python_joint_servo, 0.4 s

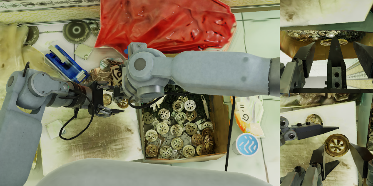R joints 4 73 -79 93 147 -14 54, 324 82 163, -4 22 -98, 17 -96 -22, 38. L joints 75 -70 -28 -99 -154 -7 -75, 324 89 162, 13 -69 -71, 99 17 1, 56. Camera 98 13 1178, 24 2 -97, 10 -100 0
right.servo_j([0.074, 1.267, -1.373, 1.624, 2.568, -0.244, 0.938])
right.gripper.move(0.038)
left.servo_j([1.304, -1.226, -0.489, -1.735, -2.692, -0.131, -1.304])
left.gripper.move(0.056)

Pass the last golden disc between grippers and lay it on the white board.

right.gripper.move(0.031)
left.servo_j([1.296, -1.233, -0.482, -1.717, -2.696, -0.127, -1.303])
left.gripper.move(0.031)
